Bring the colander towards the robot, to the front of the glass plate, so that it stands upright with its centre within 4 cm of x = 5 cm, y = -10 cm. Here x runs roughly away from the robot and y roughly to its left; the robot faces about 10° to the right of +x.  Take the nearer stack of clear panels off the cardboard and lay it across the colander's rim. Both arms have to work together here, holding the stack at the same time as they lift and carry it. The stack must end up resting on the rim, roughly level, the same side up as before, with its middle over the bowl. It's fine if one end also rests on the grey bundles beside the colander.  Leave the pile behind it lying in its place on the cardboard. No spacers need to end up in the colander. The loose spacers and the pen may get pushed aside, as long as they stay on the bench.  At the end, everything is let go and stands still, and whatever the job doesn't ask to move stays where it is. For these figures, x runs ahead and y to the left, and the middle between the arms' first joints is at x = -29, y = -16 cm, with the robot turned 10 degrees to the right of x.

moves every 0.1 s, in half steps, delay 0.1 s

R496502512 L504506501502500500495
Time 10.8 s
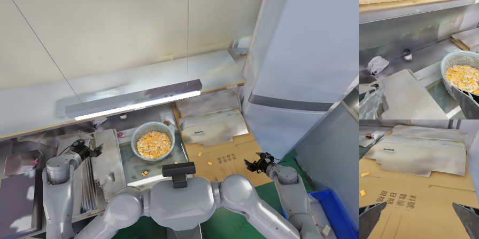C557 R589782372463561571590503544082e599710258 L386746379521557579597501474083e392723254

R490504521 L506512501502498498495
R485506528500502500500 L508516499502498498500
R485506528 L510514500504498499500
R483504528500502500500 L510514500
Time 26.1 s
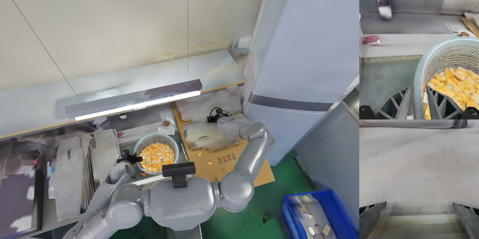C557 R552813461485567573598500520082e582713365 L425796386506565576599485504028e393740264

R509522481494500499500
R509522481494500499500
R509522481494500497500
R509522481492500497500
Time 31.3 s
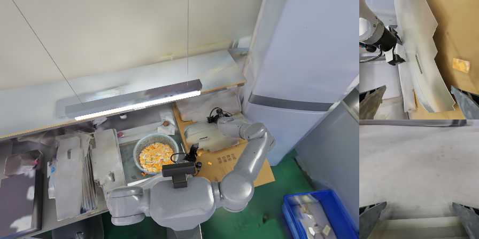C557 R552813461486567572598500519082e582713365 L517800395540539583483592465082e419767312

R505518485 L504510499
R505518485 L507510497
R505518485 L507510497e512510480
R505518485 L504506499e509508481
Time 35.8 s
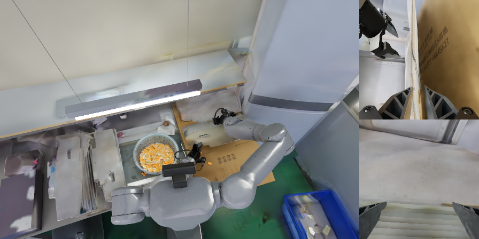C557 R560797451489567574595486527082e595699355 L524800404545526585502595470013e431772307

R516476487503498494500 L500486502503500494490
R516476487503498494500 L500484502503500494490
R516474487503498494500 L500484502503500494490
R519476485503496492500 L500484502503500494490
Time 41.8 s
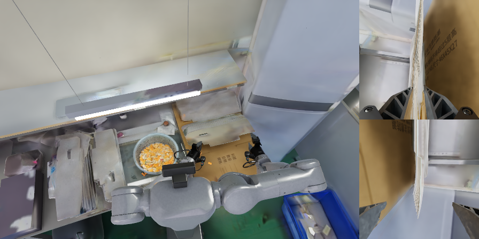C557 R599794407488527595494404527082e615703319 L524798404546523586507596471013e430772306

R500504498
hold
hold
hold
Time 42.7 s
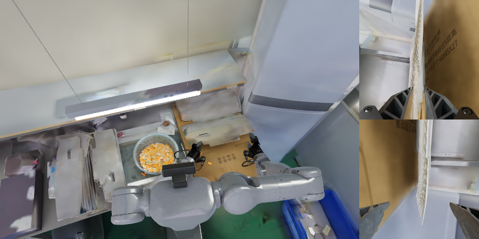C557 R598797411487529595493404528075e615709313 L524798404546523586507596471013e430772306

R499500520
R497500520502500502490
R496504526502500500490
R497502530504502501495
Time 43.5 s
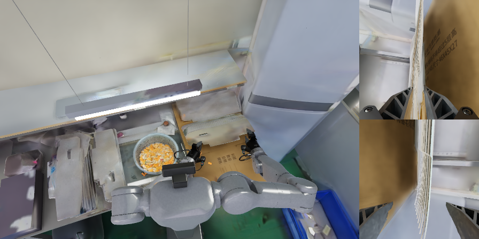C557 R597800420488527595493404527066e613724306 L524798404546523586507596471013e430772306

R498500502500498500460
R498502500500500500460
R498500500500500500468
R498500500500500502480
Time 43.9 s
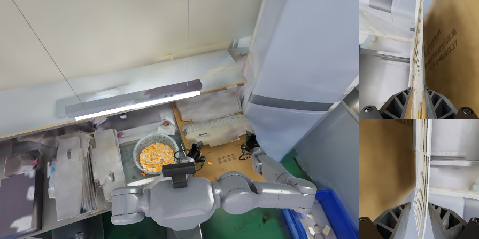C557 R597799421488527596494404526019e613725306 L524798404546523586507596471013e430772306

R498500500500500502483
R498500500500500500483
R498500500500500500483
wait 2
R498456502514498502490 L498460500514498502490
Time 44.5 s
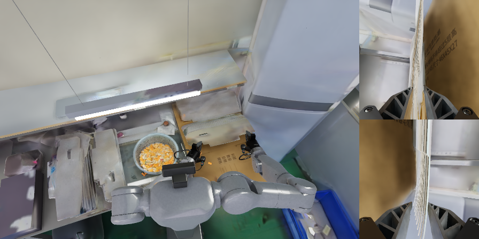C557 R597799421488527596494404526018e613724306 L524798404546523586507596471013e430772306

R498410502528498505490 L498418500530498505490
R482394509534498504490 L486404502534500504490
R466404511532498503490 L469414505532502505490
R447410513532500503490 L450420510532502505490
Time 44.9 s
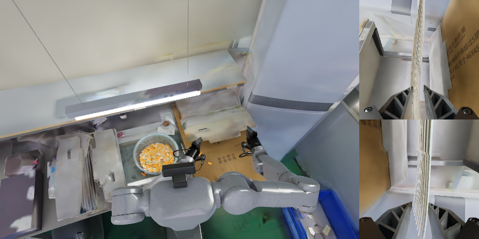C557 R594783422487509599497400508018e614720306 L522782405544507589504599490013e427771307

R436412520534500504490 L437422516534500506490
R457446513521498506490 L458454511520500503490
R485478506508500503490 L487486504
R498494502
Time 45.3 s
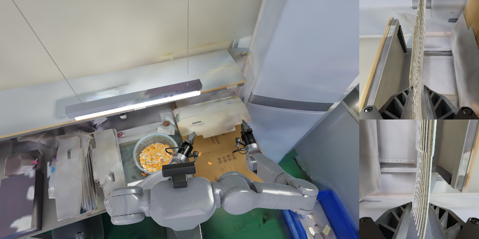C557 R585771424487492599499400492018e613724305 L513770407545493589502600507013e419768307

R498494502
R500494502
R500494502
R500494502
R500494502
R488494498502498500490 L489500492500498502490
R477496494502496500490 L480502485
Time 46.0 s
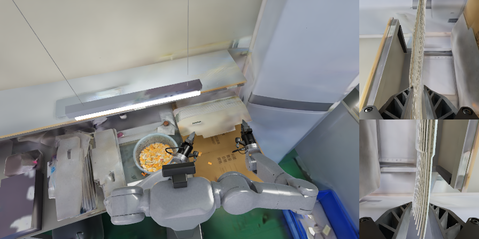C557 R585771424487492599499400492018e613724305 L513770407544493589502600507013e419768307

R471498491 L475504482500496500490
R471500491500496500490 L475504482
R471502491 L475504482498496500490
R471502491498496500490 L475504482
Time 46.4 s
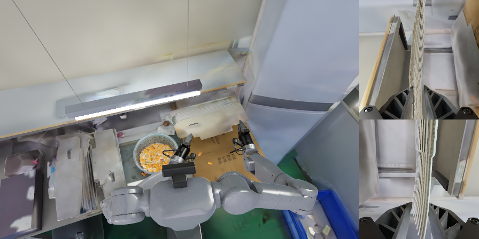C557 R580770423485491598499400490018e613724304 L508770404543492590501600508013e415767303

R471502491498494502490 L474502484500496500490
R471502491 L474502484500494500490
R471504491500496500490 L474502484
R471504489500496500490 L472500483500496502490
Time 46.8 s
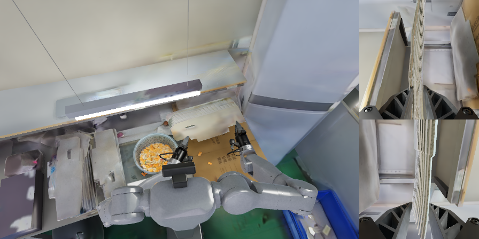C557 R574770421482491598500400491018e613725304 L503770400540493591501600507013e412765300

R471502491500496500490 L472500483500496500490
R471502491500496500490 L475502482500494500490
R471504491498496500490 L475502482
R471504491498496500490 L474500484500496500490
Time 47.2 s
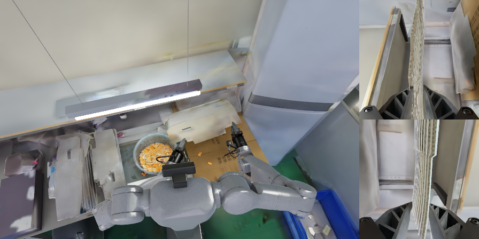C557 R569770420479491597500400491018e612726304 L498770397538493592501600508013e409764296

R471502491500496500490 L472500483
R471502489500496502490 L474500484500496500490
R471504489 L474500484500494500490e493492470
R471504489498496500490 L474500484e493492468
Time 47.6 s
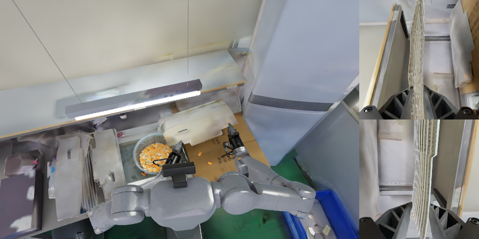C557 R563770418477491597500400491018e612728303 L494770393536492593501600508013e405761292

R471504489 L475502482498496500490
R471502491500496500490 L475500482500496502490
R471502491500496502490 L475500482500496500490
R471502489500496502490 L474500484500496500490
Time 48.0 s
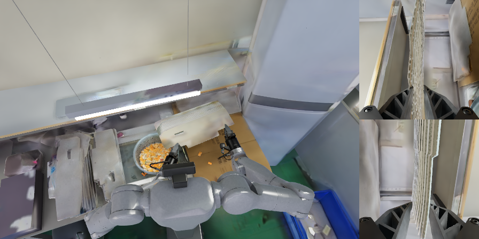C557 R558770416474491596500400491018e611729303 L489770390533493594501600508013e403759287

R471504489498496500490 L472500483
R471504489 L474500484500496500490
R471504489500496500490 L474500484500494502490e495490471
R474504488 L475502482e495488469
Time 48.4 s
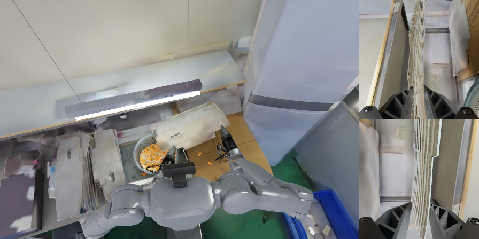C557 R552770415472491596500400491018e611731302 L484770386531493595500600508013e400756284

R472506487498496502490 L475502482
R472504487 L475502482500496500490
R472504487 L475502482
R472504485500498502490 L475502482498496502490
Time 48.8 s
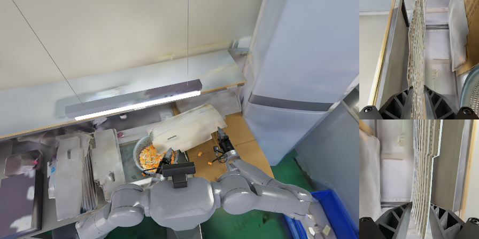C557 R547770412470491595501400491018e610733302 L479770383529493595500600508013e398753279

R472504485500496502490 L475500482
R474504488 L476502484500496500490e494484475
R474504488 L476502484e497484471
R474506486498498502490 L475504482
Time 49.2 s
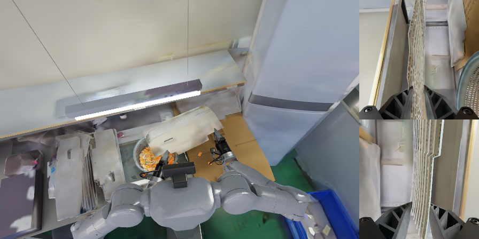C557 R542771410468491594501400491018e609735301 L475771379527493596500600507013e396749276

R472506483 L475502480500496502490
R474506484498496500490 L475502480
R474506486 L475502482
R474506486 L475502482500498502490
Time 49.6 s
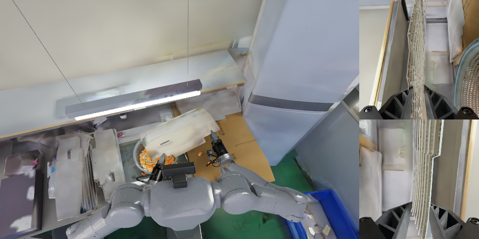C557 R537771407466491594502400491018e608737300 L470771375526493596500600507013e394745272

R474506486500498502490 L477500482e493478479
R476506486 L479500482500496502490e496480477
R476506486 L477502482
R474506486498498502490 L477502482
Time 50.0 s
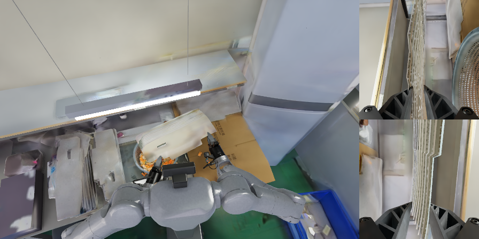C557 R532772405465491593502400491018e606739299 L466771372524493597499600507013e392741269

R474504486 L475500482500498502490
R474504486498498502490 L475502482
R472506483 L475502480498496502490
R474506484500498500490 L477502480e497478483
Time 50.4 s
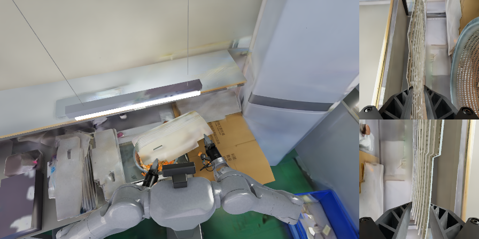C557 R527772402464491593503400492018e605742298 L461771368523494597499600507013e390736268

R474504486500496500490 L477502482e497478481
R476504488 L479502482500498502490
R476506486 L477502482
R474506484498498502490 L477502482500496502490
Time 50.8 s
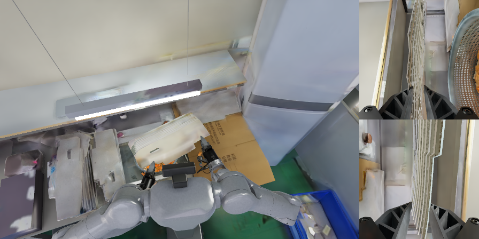C557 R522773399462491592503400492018e603744298 L457772364521494598498600506013e388732265

R474506486 L477502482
R472506485 L475502482
R472506485500498502490 L475502482499498504490
R474506484 L477504480e495478491
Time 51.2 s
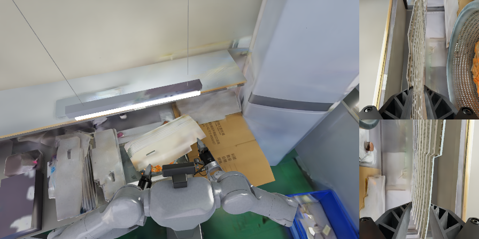C557 R517774396461491592504400492018e601747297 L452772360520494598498600506013e387727265

R474506484498498502490 L477504480500496502490e498480489
R476506486 L479504482
R478508488498498500490 L480508485
R476514486 L478512484
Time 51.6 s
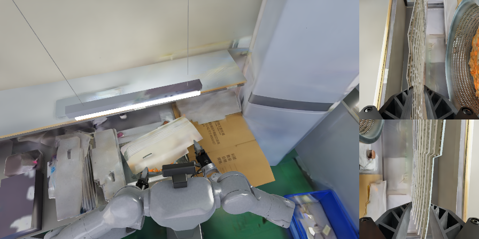C557 R512774394460491591504400492018e599749296 L448772357518494598498600506013e386724264

R476518486500498502490 L479516482499498504490
R476520486 L479516482
R476518486498498502490 L479516482
R476516486 L478516484498498502490e504492487
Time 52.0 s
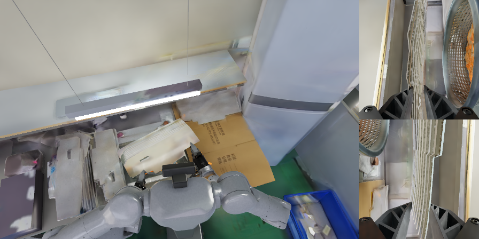C557 R507777391458491591505400492018e596752295 L444775353517494598497600506013e385722264

R483522491 L486520489e509504483
R491526494500498500490 L491524492
R494526497 L494524497
R496524497 L496524497
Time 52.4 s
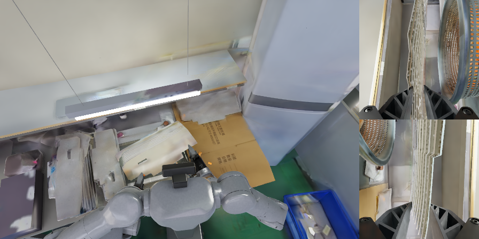C557 R505781390457491590505400493018e594755294 L441778351516495599497600505013e387722262

R496520497 L496520499
R496520497 L496518499
R496518497 L496518499
R496516497 L496516497
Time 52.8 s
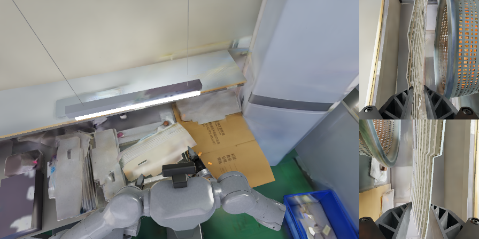C557 R504785390457491590505400493018e592756294 L441782351516495599497600505013e388725260

R496514497 L496514497
R498514498 L498512498
R498512498 L498512500
R498512498 L498510500
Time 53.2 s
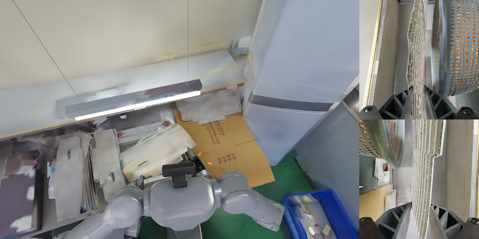C557 R504787389457491590505400493018e591757294 L441785351516495599497600505013e390727259

R498508498 L498508500
R498510498 L498510498
R498512498 L498512498
R498512498 L498512498
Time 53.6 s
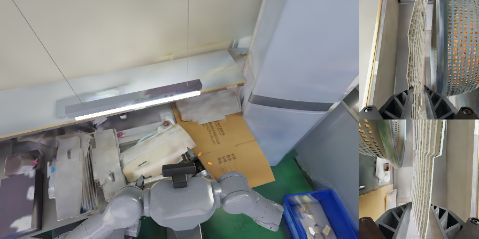C557 R504789389457491590505400492018e590758294 L441786351516494598497600506013e390728259

R498512498 L498514498
R498512498 L498514498
R499512496 L498516498
R499512496 L498516498
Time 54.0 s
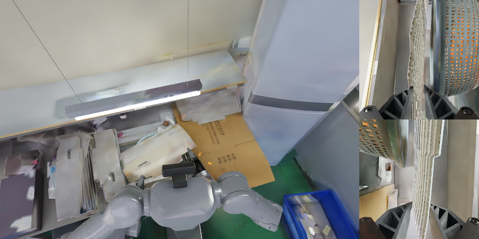C557 R504790390457491590505400492018e589759294 L441787351516494598497600507013e391729258

R498514498 L496516497
R496514497 L496516497
R497512495 L496514497
R499510496 L496512497
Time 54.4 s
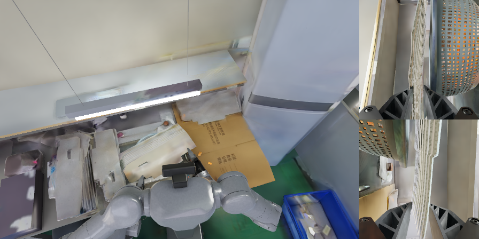C557 R504791390458490590505400492017e589759294 L441788351517494598497600507013e392730258

R499510496 L496512497
R499510496 L496510497
R499508496 L496510497
R499508496 L498510498
R499508496 L498510498
R499506496 L498508498
R498504498 L498506498
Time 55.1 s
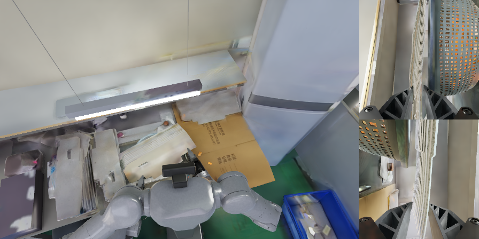C557 R504792390458491590505400492017e588759294 L441789351516494598497600507013e392730258

L498504500
hold
hold
hold
R500500500500500500524 L500500500500498500529
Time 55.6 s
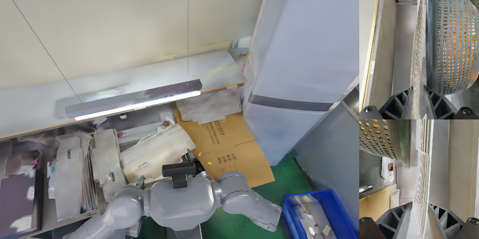C557 R504792389457491590505400493017e588759293 L440789351516495599496600506013e392730258

R500500500500500500524 L500500500500498500529
R502498500500500500518 L502496500502500500521
L500496500
L500496500
